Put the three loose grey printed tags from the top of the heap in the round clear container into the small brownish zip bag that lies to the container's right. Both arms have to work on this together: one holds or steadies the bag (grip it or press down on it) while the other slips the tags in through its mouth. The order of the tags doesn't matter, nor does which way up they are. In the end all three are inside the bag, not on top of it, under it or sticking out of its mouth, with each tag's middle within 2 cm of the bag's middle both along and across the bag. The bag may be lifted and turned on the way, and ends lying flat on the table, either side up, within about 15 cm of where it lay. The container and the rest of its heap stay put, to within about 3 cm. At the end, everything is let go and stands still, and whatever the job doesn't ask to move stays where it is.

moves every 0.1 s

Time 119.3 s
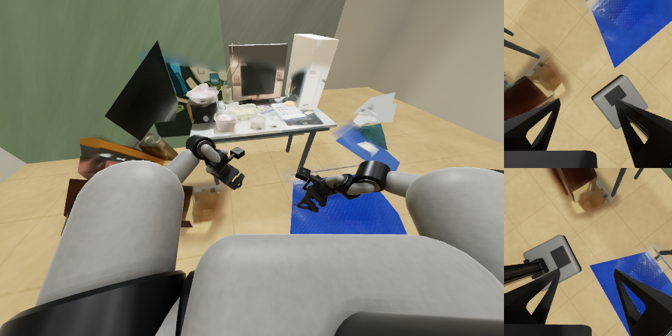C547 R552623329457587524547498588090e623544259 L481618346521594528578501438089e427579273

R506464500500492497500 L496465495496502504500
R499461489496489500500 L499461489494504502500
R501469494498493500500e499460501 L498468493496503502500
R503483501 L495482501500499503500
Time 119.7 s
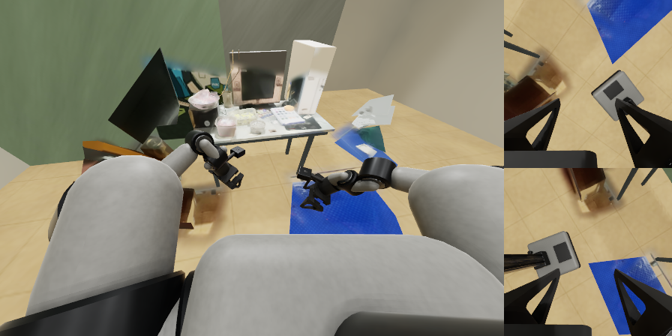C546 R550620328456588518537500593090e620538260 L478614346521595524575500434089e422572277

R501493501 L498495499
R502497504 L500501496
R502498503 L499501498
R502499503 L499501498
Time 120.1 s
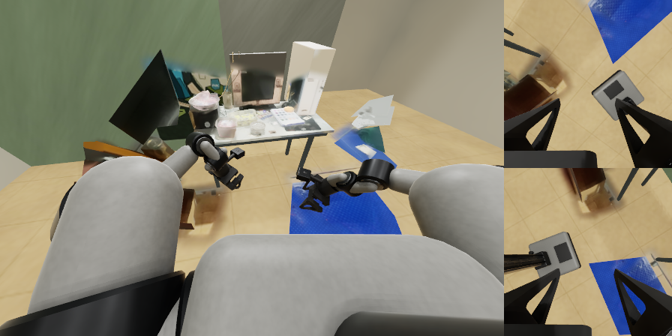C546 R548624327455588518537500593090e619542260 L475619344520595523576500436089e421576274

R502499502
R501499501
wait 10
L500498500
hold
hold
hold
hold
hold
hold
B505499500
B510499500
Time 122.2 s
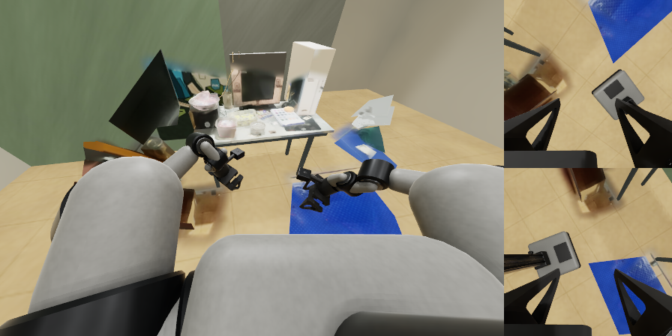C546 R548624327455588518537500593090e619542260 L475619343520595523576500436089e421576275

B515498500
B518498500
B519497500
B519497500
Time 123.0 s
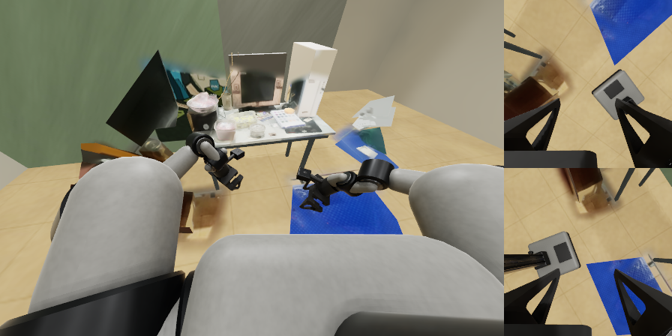C546 R550620325456588518537500593090e620538256 L477615341520595523576500435089e422572272

B520497500
B520497500
B520497500
B520497500
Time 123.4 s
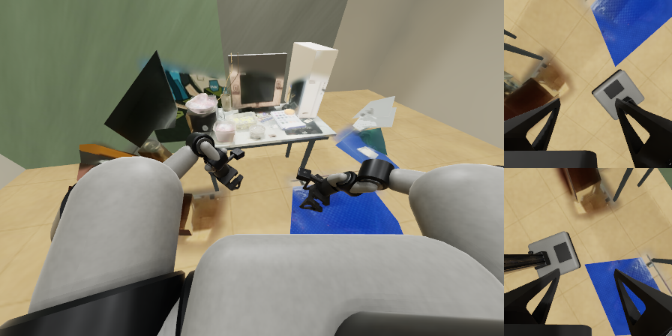C546 R551623329455588517536500593090e623541261 L478618344519595523577500436089e425575275

B519498500
B519498500
B519498500
B519497500
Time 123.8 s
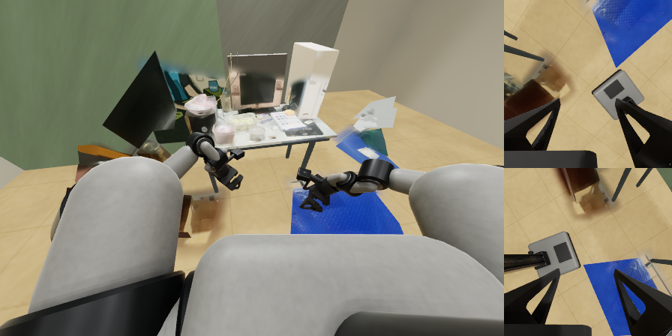C546 R550624326456588519538500592090e619542258 L477619344520595523575500434089e422576276

R500498500 B520497500
B520497500
B520497500
B520498500
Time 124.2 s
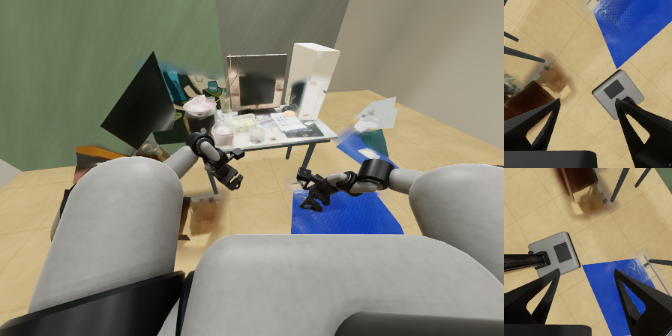C547 R551625325456588518538500593090e621543257 L478620342520595523576500435089e423577274

B520498500
B520498500
B520497500
B519497500
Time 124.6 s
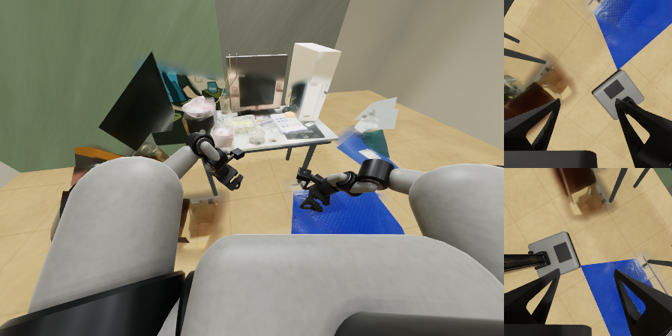C546 R552620324455588517535500593090e624538258 L479615339519595523577500436089e426572270

B519497500
B519497500
B520497500
B520497500
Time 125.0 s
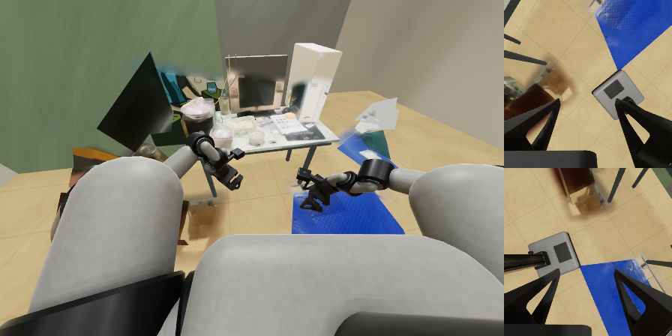C546 R555620330455588518537500593090e626538262 L482615346520595523576500435089e428572277

B520498500
B520498500
B519498500
B519497500
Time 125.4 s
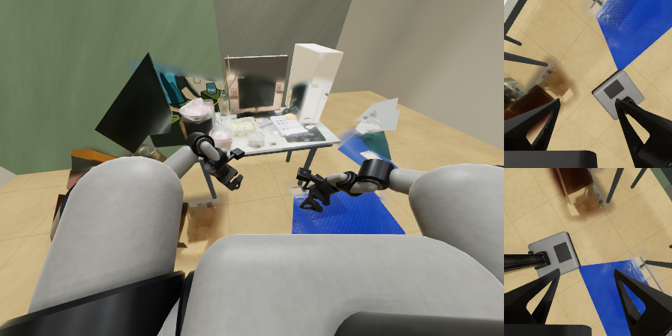C546 R550620328456588518537500593090e620538260 L477615344520595523576500435089e423572276

B519497500
B520497500
B520497500
B520498500
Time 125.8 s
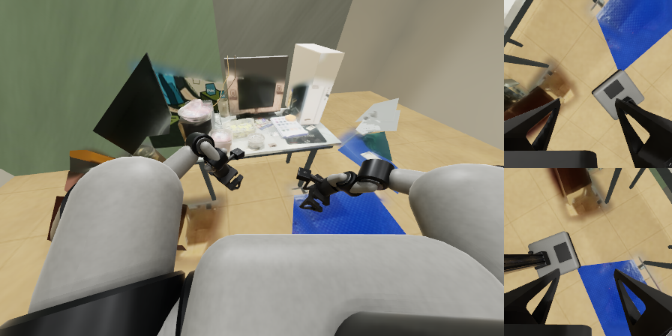C546 R553624326455588518537500593090e624542259 L480619343520595523576500435089e426576274

B520498500
B520498500
B519497500
B519497500
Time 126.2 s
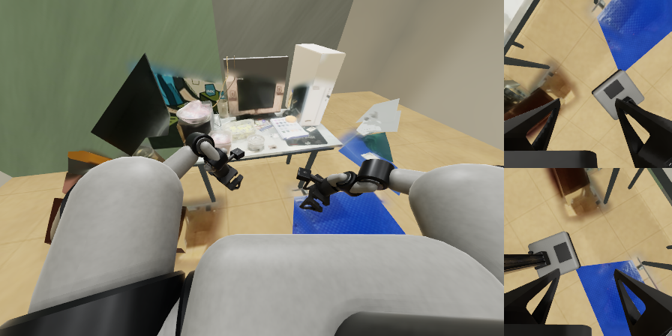C546 R550625329455588518537500593090e621543261 L477620345520595523576500435089e423577276

B519497500
B520497500
B520497500
B520497500
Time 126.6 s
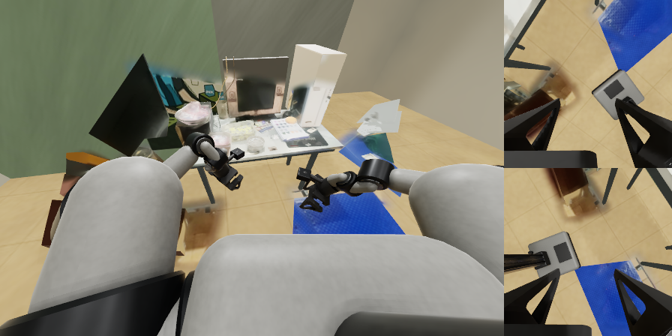C547 R551628328455588518537500593090e622546260 L478623344520595523577500436089e424580275

B520498500
B520498500
B520498500
B520497500
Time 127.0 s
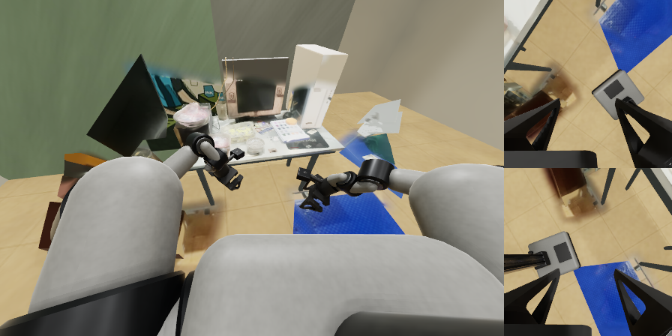C546 R551622327455588517536500593090e622540260 L478617343520595523577500436089e424574274

B519497500
B519497500
B519497500
B520498500
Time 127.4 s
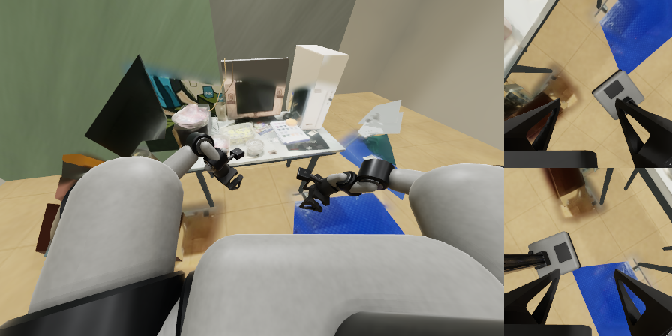C546 R550623328456588518537500593090e620541259 L477618344520595523576500435089e422575276

B520498500
B520498500
B520497500
B519497500
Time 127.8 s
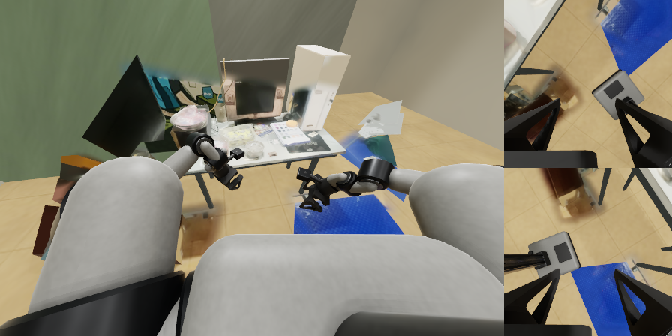C546 R551623324456588518538500593090e621541256 L478618341520595523576500435089e423575273

B519497500
B519497500
B520498500
B520498500
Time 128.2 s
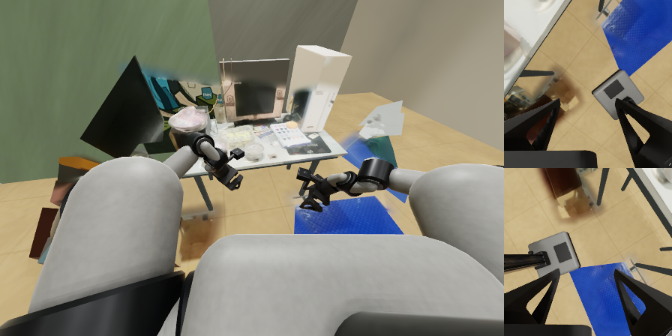C546 R552623329455588517536500593090e624541262 L479618344519595523577500436089e425575275

B520498500
B520497500
B520497500
B520497500
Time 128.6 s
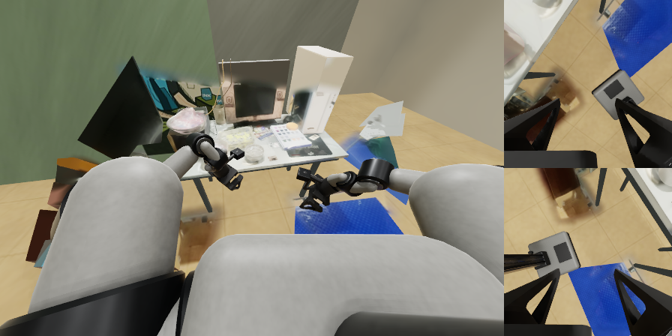C546 R548621325456588518537500593090e619539257 L475616341520595523576500435089e421573272

B520497500
B519497500
B519497500
B519498500
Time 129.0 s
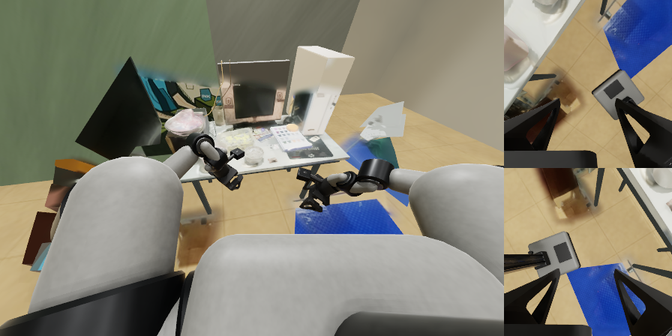C546 R548623327455588518537500593090e619541260 L475618343520595523576500436089e421575274

B519498500
B520498500
B520497500
B520497500
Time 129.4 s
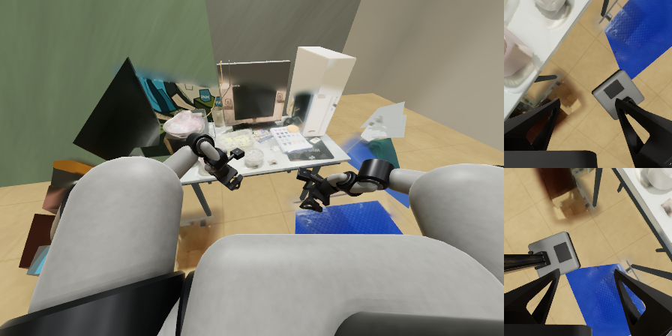C546 R554625327455588518536500593090e625542259 L481619343520595523577500436089e427577274

B520497500
B520497500
B520498500
B520498500
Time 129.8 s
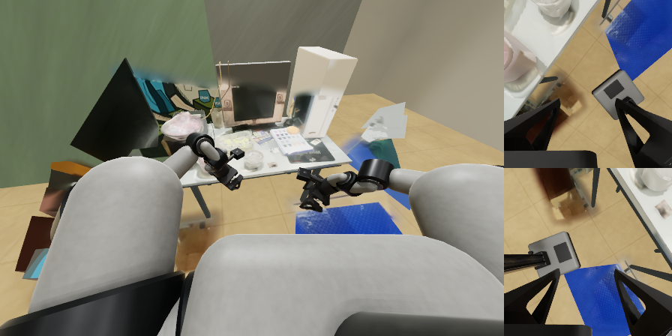C547 R549624327456588518537500593090e620542259 L476619343520595523576500435089e422576275

B519498500
B519497500
B519497500
B520497500
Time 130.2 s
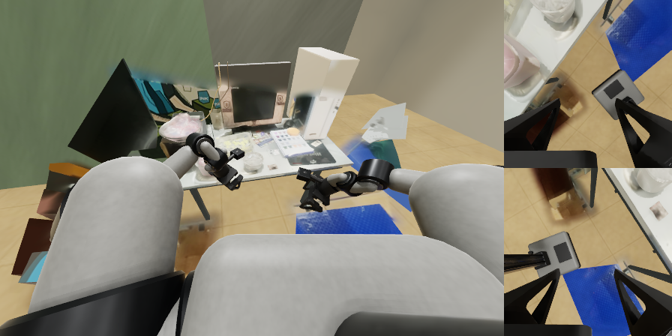C545 R548621327456588518538500593090e617539258 L475616344520595523576500435089e420573276

B520497500
B520498500
B520498500
B520498500
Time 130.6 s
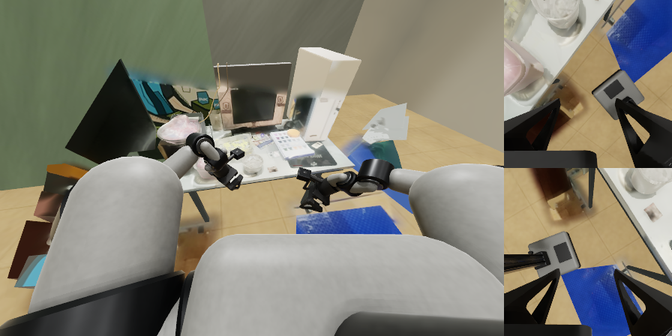C546 R547621329455588518537500593090e618539262 L474616346520595523576500436089e420573277

B519497500
B519497500
B519497500
B520497500
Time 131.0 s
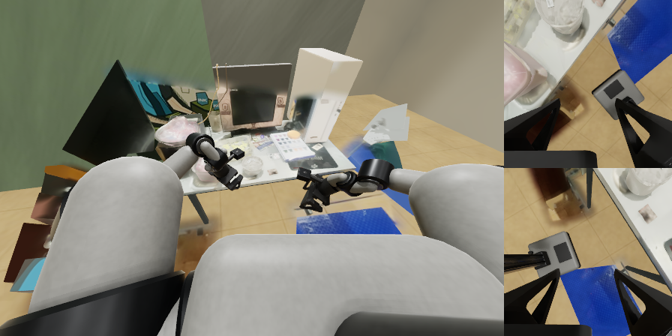C546 R556622330455588518536500593090e627540263 L483617346520595523577500436089e429574277

B520497500
B520497500
B520498500
B520498500
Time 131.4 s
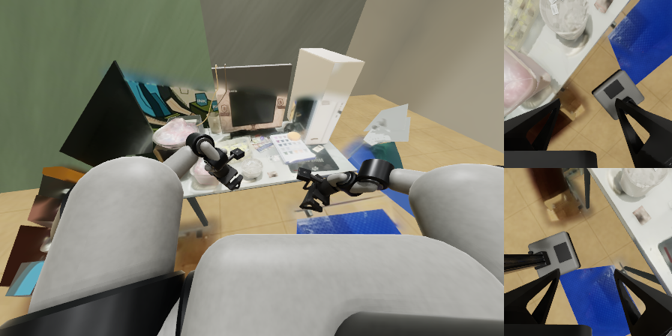C546 R556622329456588518537500593090e627540261 L483617346520595523576500435089e429574277

B519498500
B519497500
B519497500
B520497500
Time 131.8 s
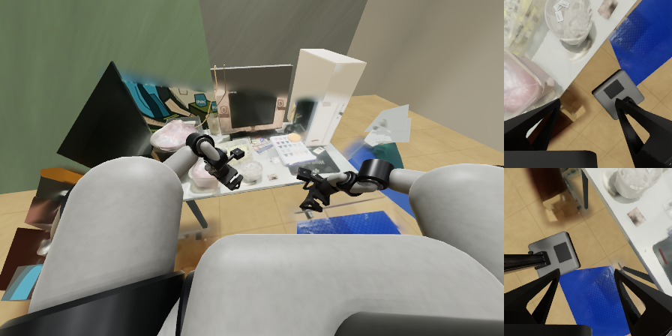C546 R549622330455588518536500593090e620540263 L476617346520595523577500436089e422574277

B520497500
B520498500
B520498500
B520498500
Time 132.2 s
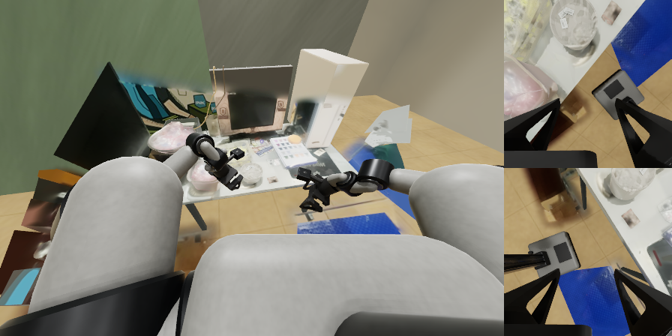C546 R551623326456588519538500592090e621541257 L478618344520595523575500434089e423575276

B520497500
B520497500
B519497500
B519497500
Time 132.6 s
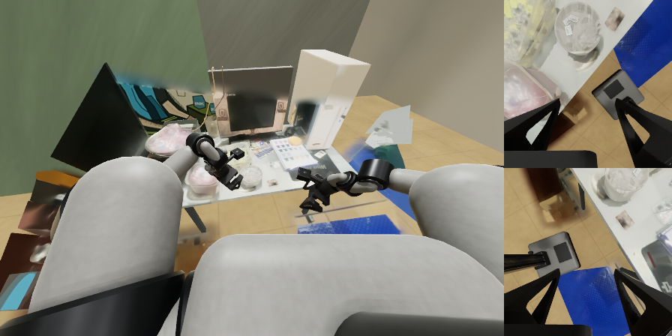C546 R550628328455588517536500593090e621546260 L477623343519595523577500436089e423580274

B519498500
B519498500
B520498500
B520497500
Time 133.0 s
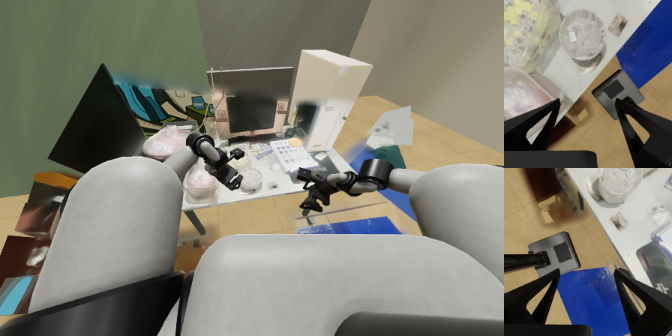C546 R552624328455588518537500593090e623542260 L479619344520595523576500435089e425576275

B520497500
B520497500
B520497500
B520497500
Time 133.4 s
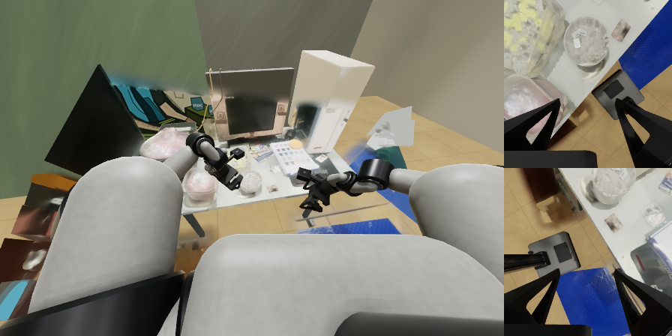C546 R551622327455588518536500593090e622540260 L478617343520595523577500436089e424574274

B520497500
B519498500
B519498500
B519498499
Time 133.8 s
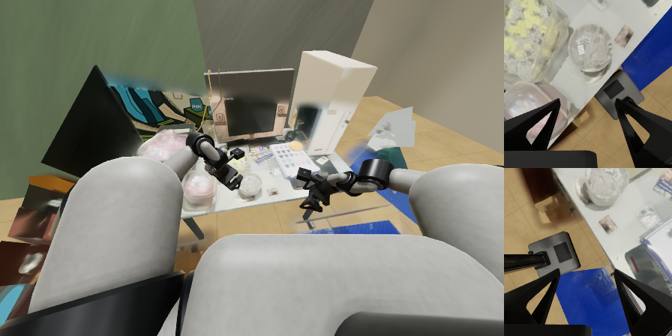C547 R552625326455588518537500593090e622543258 L479620342520595523576500435089e424577273

B520497500
B520497500
B520497500
B520497500
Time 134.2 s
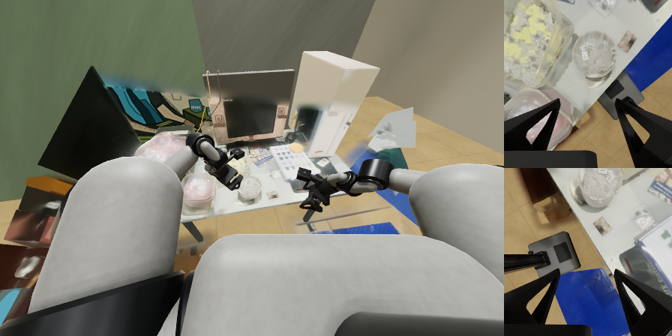C546 R550624329455588518536500593090e621541262 L477619345520595523577500436089e423576276

B520498500
B519498500
B519498500
B519497500
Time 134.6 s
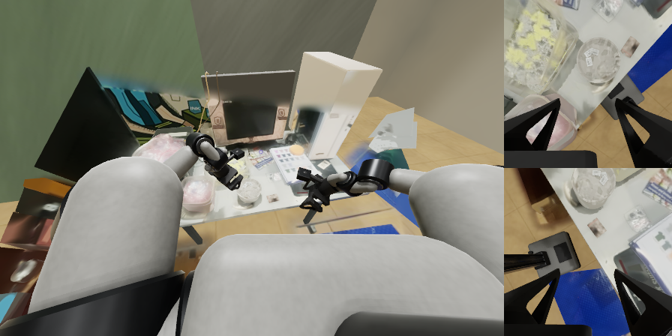C546 R553620330455588518536500593090e624538262 L480615346520595523577500436089e426572277

B520497500
B520497500
B520497500
B520497500
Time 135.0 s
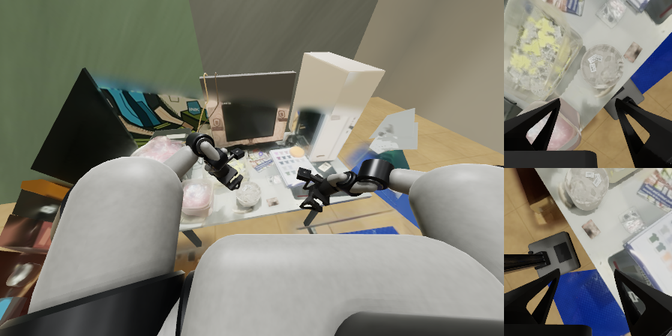C546 R551623327455588518537500593090e622541259 L478618343520595523576500435089e424575274

B520498500
B519498500
B519498500
B519497500
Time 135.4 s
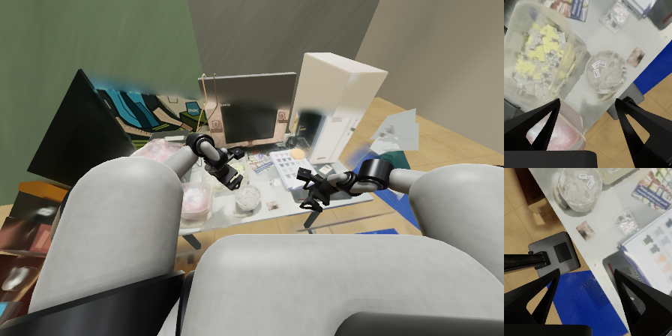C546 R552624327455588517536500593090e623542259 L479619342519595523577500436089e425576273

B515498500
B510498500
B505499500
hold
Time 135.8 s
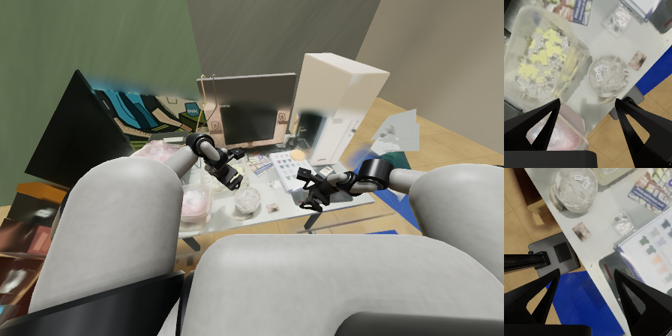C547 R553625326456588518538500593090e623544258 L480620343520595523576500435089e425578274

hold
hold
R490505502500494496470
R480512504500487492470
R467513506500485493483
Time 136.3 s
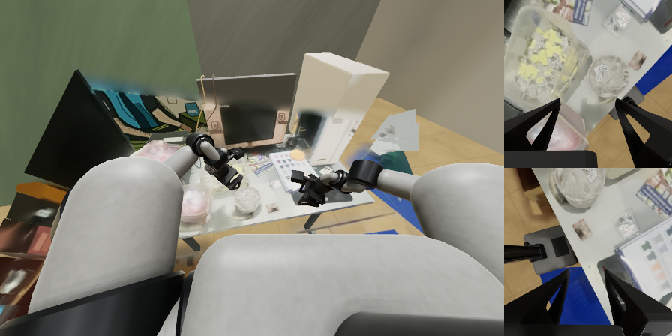C547 R549629326462591513527497596058e621553261 L480620343520595523576500435089e425578274

R464512505499485493500e480529528
R468509510500485492500e477514534
R470505515502485491500
R470506516503485491500
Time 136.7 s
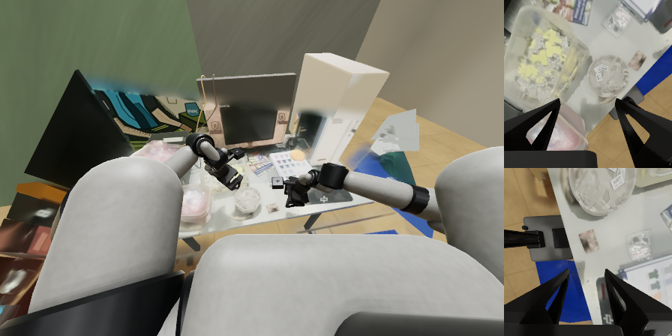C547 R537635329471596505505497600059e612562272 L480620343520595523576500435089e425578274

R470511509501484491500
R475513507500484491500
R480511508501486492500
R487505506501491495500
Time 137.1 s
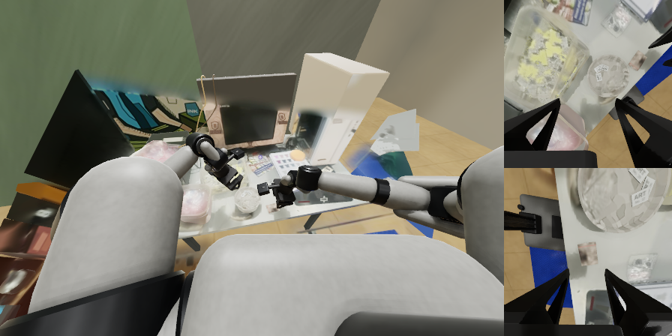C547 R529641330482598500486498599059e603564282 L480620343520595523576500435089e425578274

R492507503500491496500
R496510503500491495500
R497511501500492494500
R495507501500493496500
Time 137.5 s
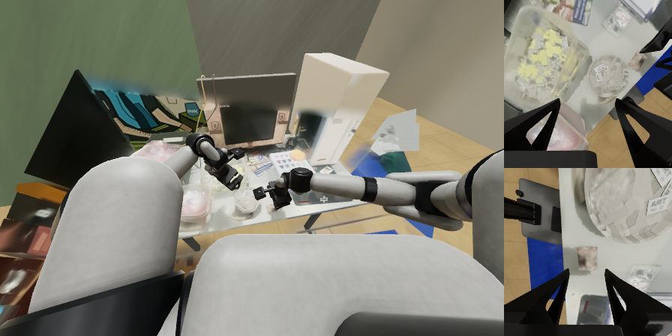C547 R528646331489599498475499597059e600564286 L480620343520595523576500435089e425578274

R496505502500496498500
R499506502
R500507499
R500508499
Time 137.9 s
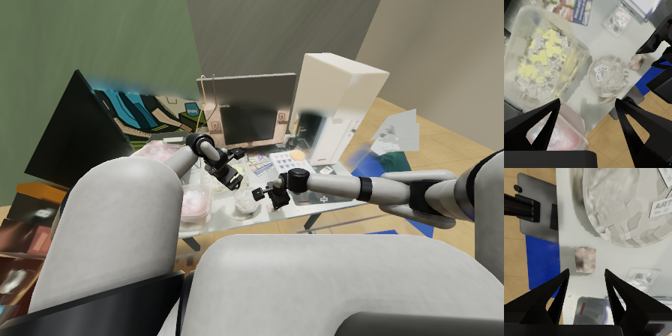C547 R527648332490600498473500596059e598565287 L480620343520595523576500435089e425578274

R500508498
R500505499
hold
hold
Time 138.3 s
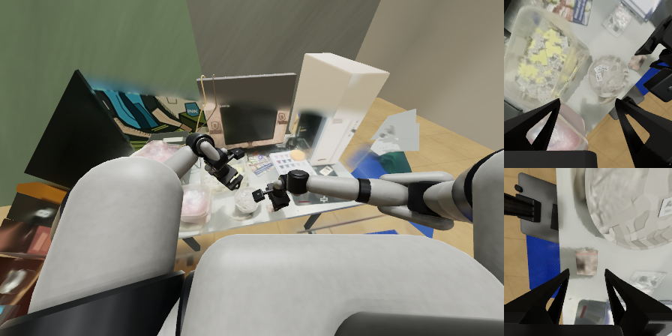C547 R527649331491600497473500596059e598566287 L480620343520595523576500435089e425578274

hold
R499506500
R499510499
R499511497500499500500
R499506498
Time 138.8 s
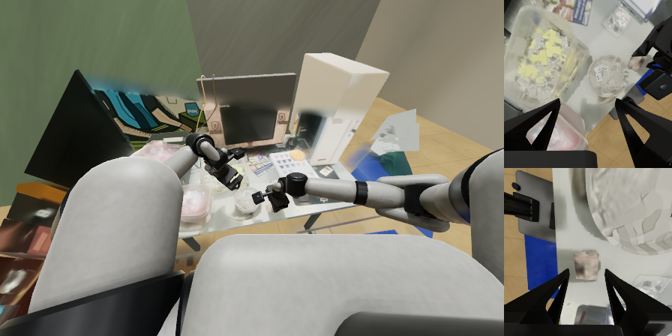C547 R527653331491600497473500596059e597567286 L480620343520595523576500435089e425578274

R499504500
R499505500
R499507500
R499507500500499500500
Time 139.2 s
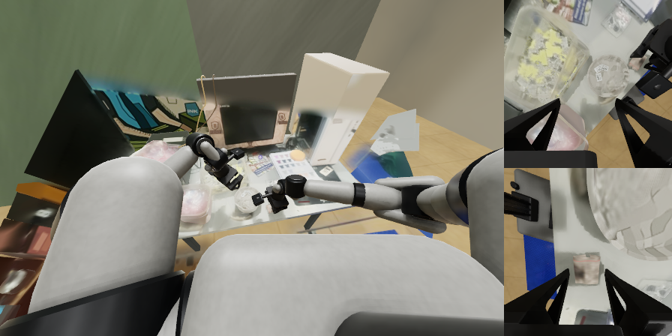C547 R527655331491600497472500596059e596569286 L480620343520595523576500435089e425578274

R499506500
R500503500
hold
hold
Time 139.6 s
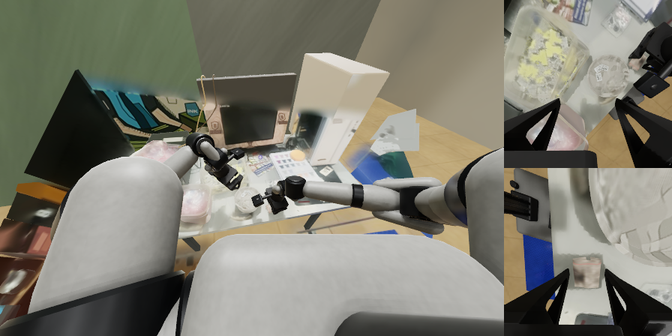C547 R527657331491600497471500596059e596569286 L480620343520595523576500435089e425578274

hold
R500499501501500500495 L500499500500500500495
R500499500501500500495 L500499500500500500495
R500499499500500500492 L500498500500500500492
R500499499500500500492 L500498500500500500492
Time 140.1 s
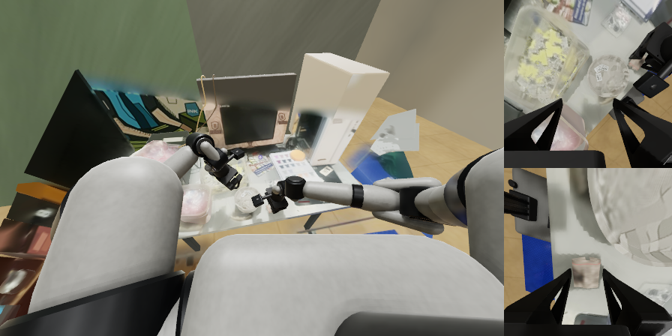C547 R527657331491600498471499596049e596569286 L480620343520595523576500435079e425578274

R500499500500500500492 L500499500500500500492
R500498500500500500492 L500499500500500500492
R500498500500500500492 L500499500500500500492
R500498500500500500492 L501498500500500500492
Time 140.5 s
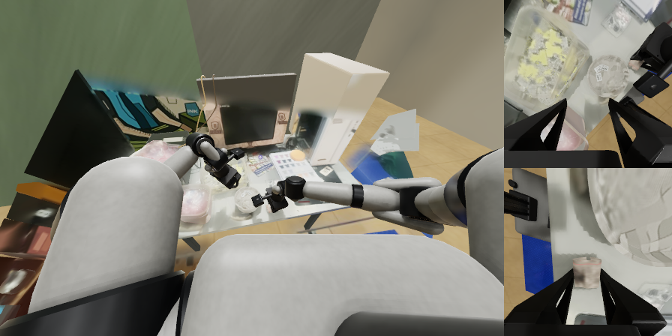C547 R527657331491600498471499596042e596569286 L480620343520595523576500435066e425578274

R500499500500500500492 L500499500500500500492
R500499500500500500495 L500499500500500500492
R500498500500500500506 L500499500500500500492
L500499500500500500492
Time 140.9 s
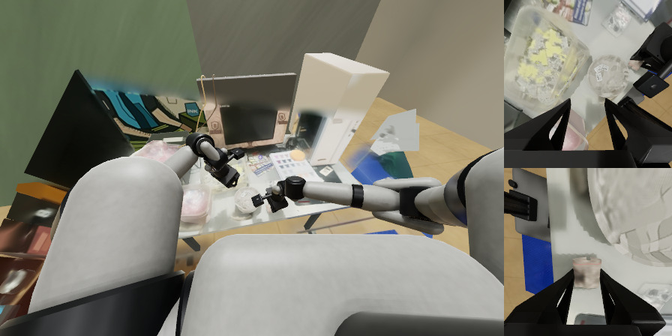C547 R527657331491600498471499596041e596569286 L480620343520595523576500435053e425578274

L500499500500500500492
L501499500500500500492
L500499500500500500492
L500498500500500500492
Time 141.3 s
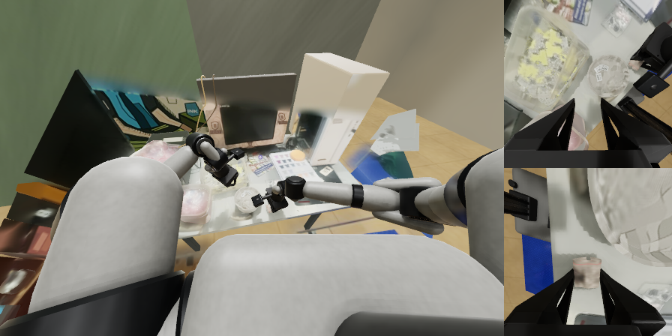C547 R527657331491600498471499596041e596569286 L480620343520595523576500435040e425578274

L500499500500500500492
L500499500500500500492
L500499500500500500492
L500499500500500500492
